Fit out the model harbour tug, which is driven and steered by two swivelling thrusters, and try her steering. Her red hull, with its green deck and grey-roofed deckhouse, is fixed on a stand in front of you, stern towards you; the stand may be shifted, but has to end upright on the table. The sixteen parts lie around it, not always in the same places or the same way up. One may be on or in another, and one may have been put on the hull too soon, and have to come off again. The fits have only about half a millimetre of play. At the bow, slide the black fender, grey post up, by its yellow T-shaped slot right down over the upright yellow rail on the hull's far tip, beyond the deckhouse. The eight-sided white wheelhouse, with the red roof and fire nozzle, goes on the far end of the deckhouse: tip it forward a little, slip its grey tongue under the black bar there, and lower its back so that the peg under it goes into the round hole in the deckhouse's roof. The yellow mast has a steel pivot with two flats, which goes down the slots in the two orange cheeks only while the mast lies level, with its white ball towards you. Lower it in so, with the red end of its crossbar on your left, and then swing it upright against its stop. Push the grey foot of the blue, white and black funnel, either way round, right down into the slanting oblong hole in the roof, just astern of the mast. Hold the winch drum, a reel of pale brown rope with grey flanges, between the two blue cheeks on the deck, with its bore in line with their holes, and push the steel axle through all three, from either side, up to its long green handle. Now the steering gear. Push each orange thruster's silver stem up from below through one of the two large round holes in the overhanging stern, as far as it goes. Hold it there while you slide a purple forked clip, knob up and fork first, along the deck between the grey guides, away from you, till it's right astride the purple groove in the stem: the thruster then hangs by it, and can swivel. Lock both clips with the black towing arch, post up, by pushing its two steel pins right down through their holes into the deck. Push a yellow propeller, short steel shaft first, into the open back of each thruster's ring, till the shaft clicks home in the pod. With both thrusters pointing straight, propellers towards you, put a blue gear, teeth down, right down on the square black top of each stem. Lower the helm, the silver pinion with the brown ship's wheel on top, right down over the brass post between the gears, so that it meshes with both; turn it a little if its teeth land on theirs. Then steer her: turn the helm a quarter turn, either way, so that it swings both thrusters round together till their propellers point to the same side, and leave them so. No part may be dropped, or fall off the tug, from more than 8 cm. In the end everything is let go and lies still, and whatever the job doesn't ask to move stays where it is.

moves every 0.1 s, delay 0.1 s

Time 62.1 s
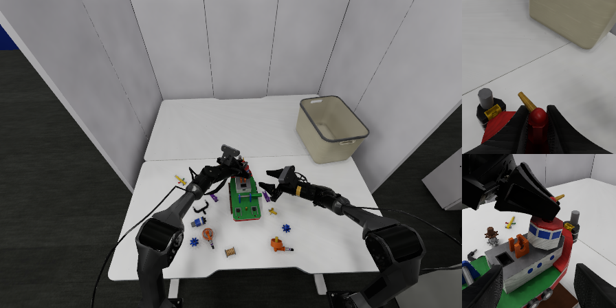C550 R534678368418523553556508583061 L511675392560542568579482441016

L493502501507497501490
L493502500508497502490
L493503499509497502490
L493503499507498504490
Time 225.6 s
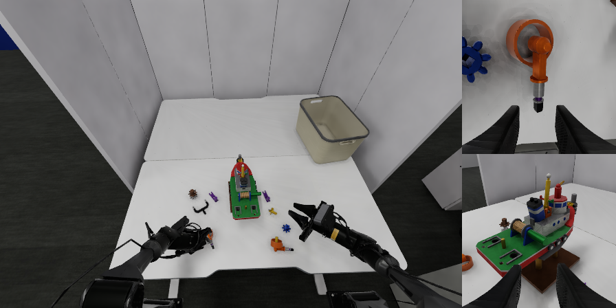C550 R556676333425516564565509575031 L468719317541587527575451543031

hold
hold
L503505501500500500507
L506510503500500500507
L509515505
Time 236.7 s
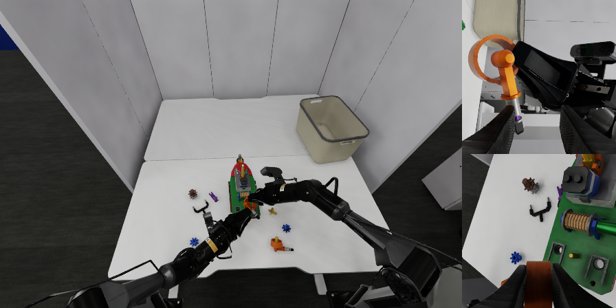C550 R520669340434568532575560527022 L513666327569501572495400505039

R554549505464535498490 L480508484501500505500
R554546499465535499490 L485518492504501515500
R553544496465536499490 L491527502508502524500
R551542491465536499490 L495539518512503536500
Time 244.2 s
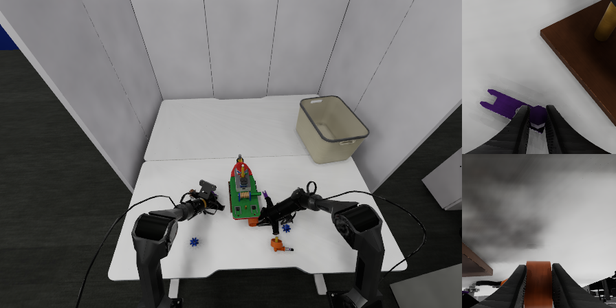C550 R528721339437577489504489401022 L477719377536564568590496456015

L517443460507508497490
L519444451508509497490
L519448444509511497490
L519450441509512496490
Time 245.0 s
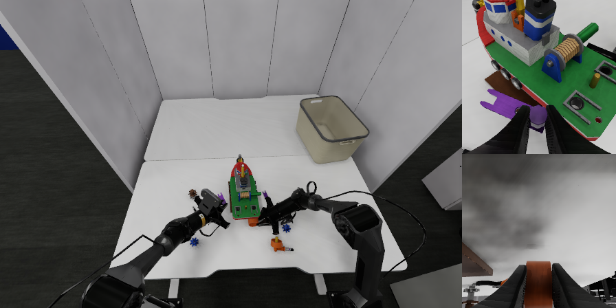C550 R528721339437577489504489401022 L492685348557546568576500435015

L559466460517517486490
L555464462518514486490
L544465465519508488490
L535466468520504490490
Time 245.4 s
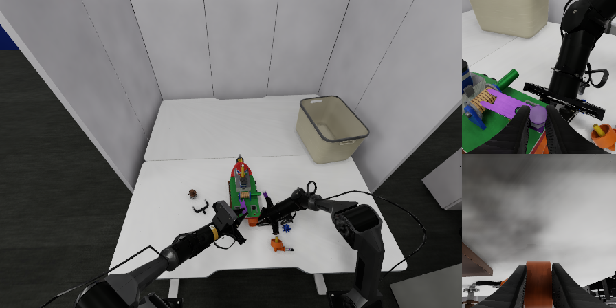C550 R528721339437577489504489401022 L513674334575526561562504422015

L520474474519498494490
L510480478518494497490
L498491481516490503490
L490500483514487508490
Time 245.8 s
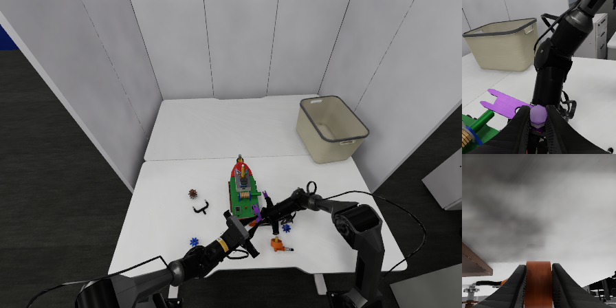C550 R528721339437577489504489401022 L521667325577511563561514422015

L479513485512485516490
L471522486509484522490
L463532484506485528490
L459538483504486532490
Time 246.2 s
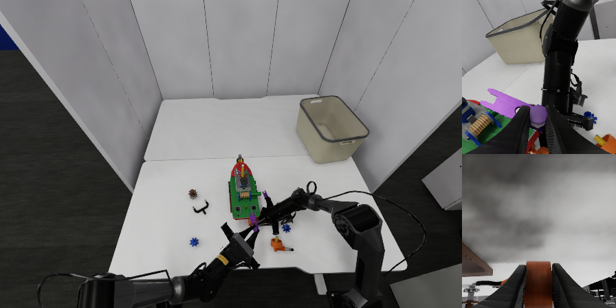C550 R528721339437577489504489401022 L518670317566514574566537435015

L463534486502490528490
L468527489501493523490
L479515494501496513490
L488507498501498506490
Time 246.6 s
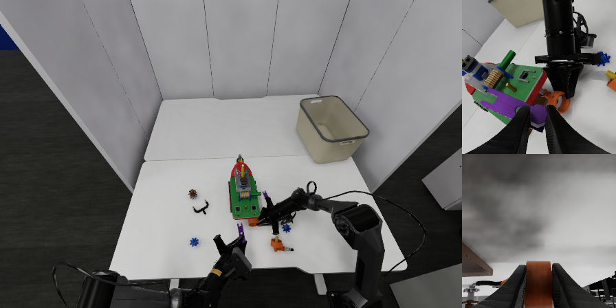C550 R528721339437577489504489401022 L509680312552530580558557442015

L493501500
L496500501
L496500501
L496500501
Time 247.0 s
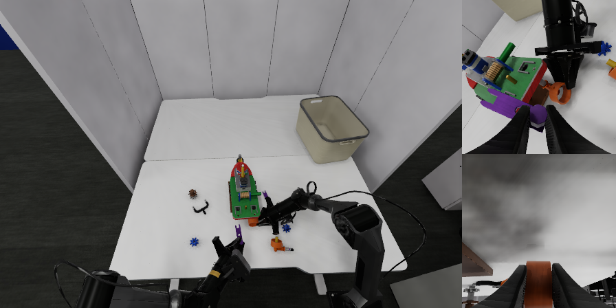C550 R528721339437577489504489401022 L507681312550531581557559443015

L497499500
L498499500
hold
hold
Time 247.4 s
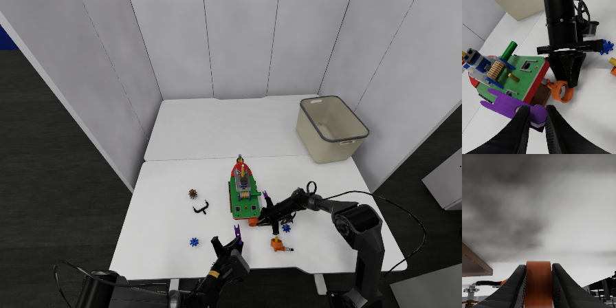C550 R528721339437577489504489401022 L506681312549530581557560443015

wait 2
R502499499
R503499499
R502498498
R502499498
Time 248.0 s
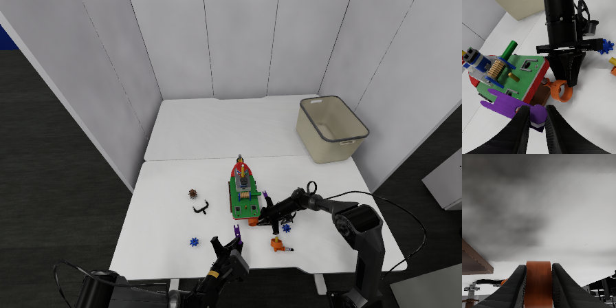C550 R528721339436576490504490401022 L506681312549530581557559443015

R502500498
R502500498
R502500498500500500490
R502499498
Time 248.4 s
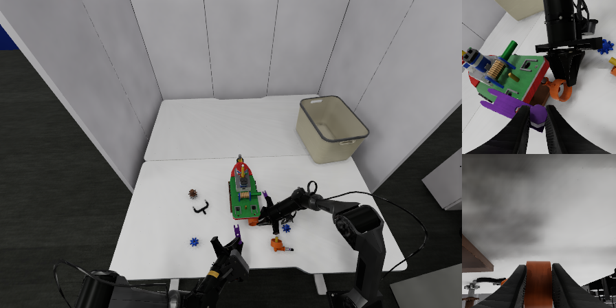C550 R528720339436576490504490401022 L506681312549530581557559443015

R502499498
R502498499
R501498499501501501490
R501498499
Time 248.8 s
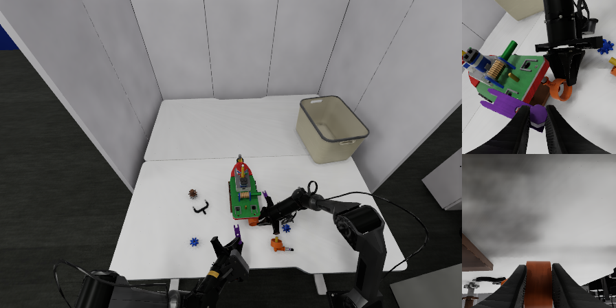C550 R528719339436576490504490401022 L506681312549530581557559443015

R501497500
R501498501
R501497501
R501497501501501500490
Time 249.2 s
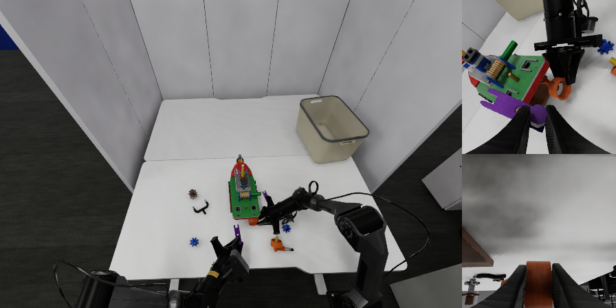C550 R528718339436576491504491400022 L506681312549530581557559443015

R501497500
R501497500
R501498500501500500490
R501499500
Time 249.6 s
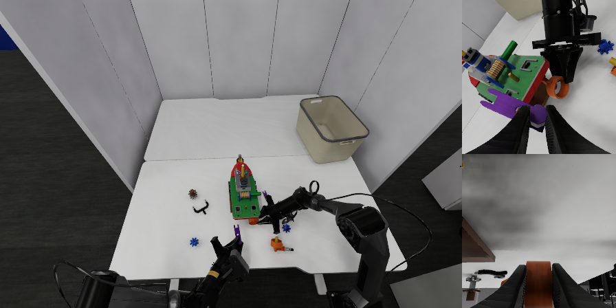C550 R528717339435576492504493400022 L506681312549530581557559443015

R501498500
R501496500501501501490
R501493501
R501492501502501502490
R501493500
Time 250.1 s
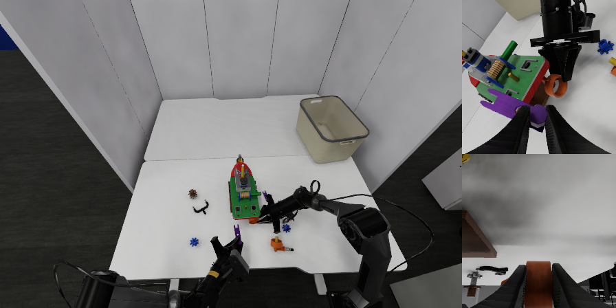C550 R528715339435576493505494400022 L506681312549530581557559443015

R501493500
R501493499
R501494499
R501494499
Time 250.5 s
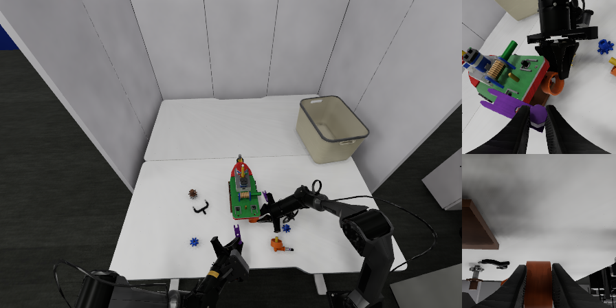C550 R527712339434575494504496400022 L506681312549530581557559443015

R501495499
R501497499
R501498500
hold
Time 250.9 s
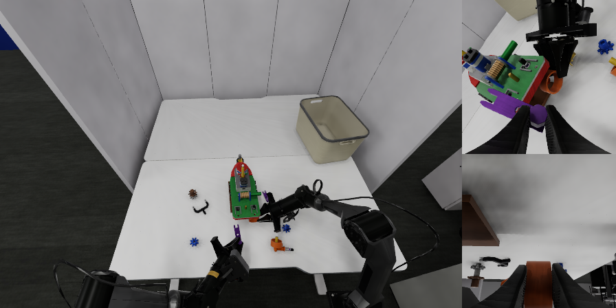C550 R527711339434575494503495400022 L506681312549530581557559443015

hold
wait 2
L510501501496502497490
L520501501492504495490
L539501504483508489490
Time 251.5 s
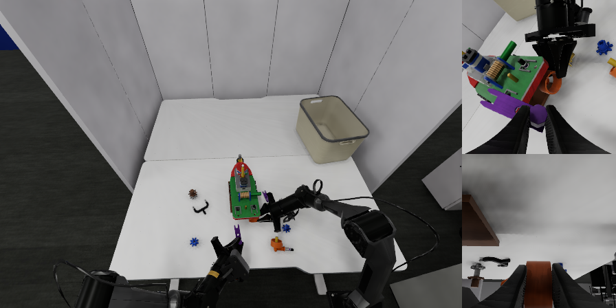C550 R527711339434575494503495400022 L507681312550531581557558442015

L555499506476512486490
L556499510471514487490
L550499512469515489490
L532501517469513495490
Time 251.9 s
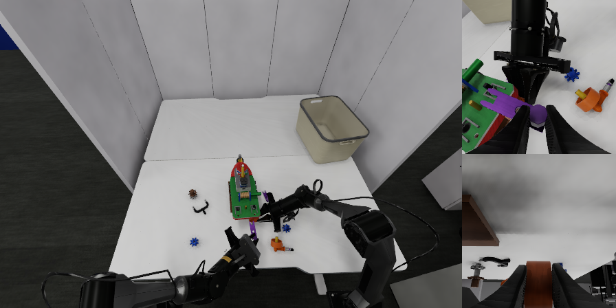C550 R527711339434575494503495400022 L519681315561539569558536427015

L517504520469511499490
L500509520473508504490
L490513519476505506490
L489519515484503505490
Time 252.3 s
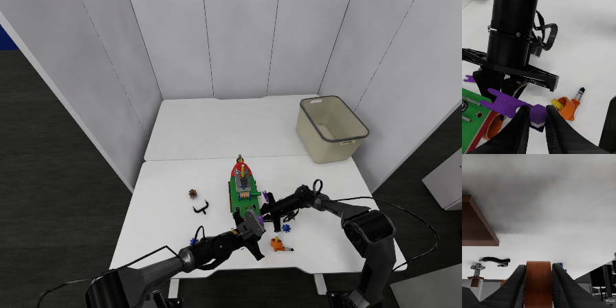C550 R527711339434575494503495400022 L526683324570556544550505414015

L493523512490502503490
L498519509495502501490
L501514507497501500490
L501509504
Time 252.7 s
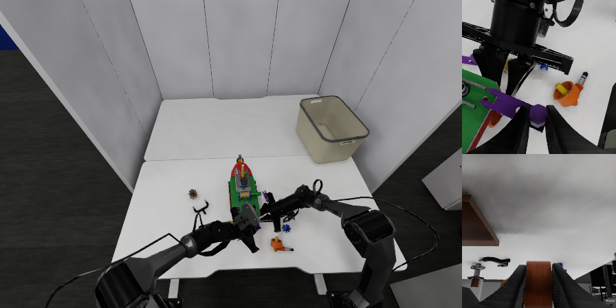C550 R527711339434575494503495400022 L524690328568563537549498413015

L501505502
L500503501
L500503501
L500503501
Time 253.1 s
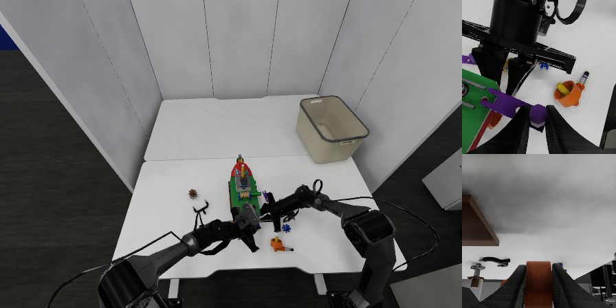C550 R527711339434575494503495400022 L524691329568563536549497413015

L501503501
L501502500
hold
hold
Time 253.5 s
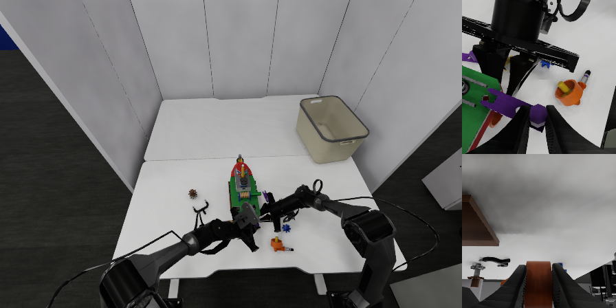C550 R527711339434575494503495400022 L524691329568564536549497413015

hold
hold
hold
hold
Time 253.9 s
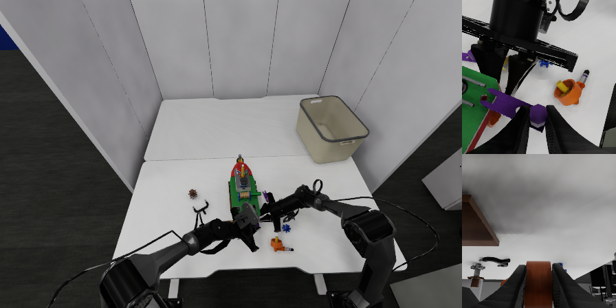C550 R527711339434575494503495400022 L524692329568564536549496413015

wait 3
L499502501500500501490
L499504502499499503490
L499504503
L499504503
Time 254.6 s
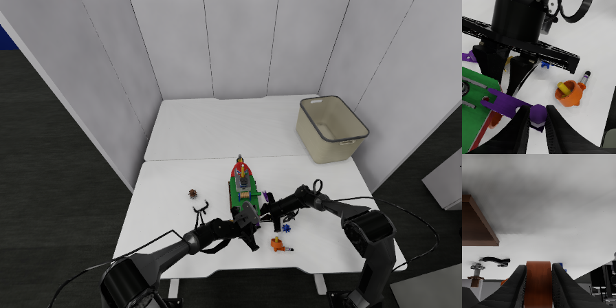C550 R527711339434575494503495400022 L524692330568564536550496413015

L499503502
L499503502
L499502503
L500501504500499501490
